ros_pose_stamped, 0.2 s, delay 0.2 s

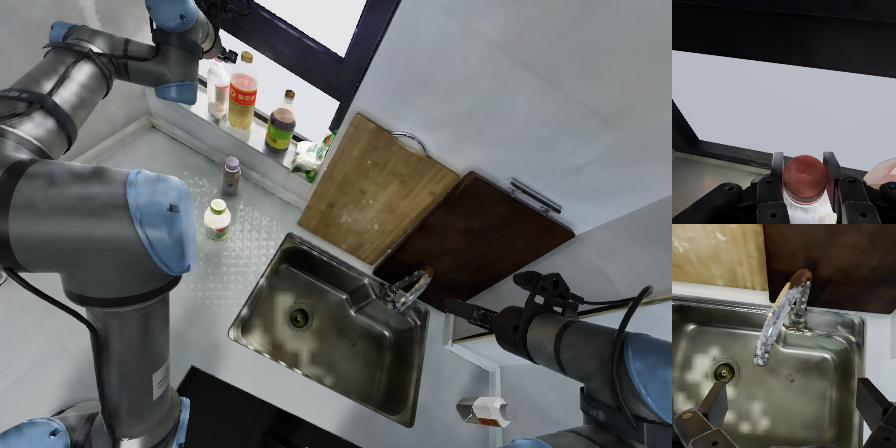R 377 -338 258, 45 0 -89, -1 -100 0, 88. L 897 405 197, 77 4 -64, 5 -100 0, 29. Camera 141 74 695, 58 -19 -79, 20 -91 37
right_pose: {position: {x: 0.3765, y: -0.3384, z: 0.2584}, orientation: {x: -0.973, y: 0.007, z: -0.231, w: 0.001}}
right_gripper: {position: 0.0876}
left_pose: {position: {x: 0.8969, y: 0.4050, z: 0.1973}, orientation: {x: -0.906, y: -0.024, z: -0.423, w: 0.011}}
left_gripper: {position: 0.0289}

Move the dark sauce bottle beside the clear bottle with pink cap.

left_pose: {position: {x: 0.8722, y: 0.4003, z: 0.2136}, orientation: {x: -0.907, y: -0.024, z: -0.421, w: 0.011}}
left_gripper: {position: 0.0482}
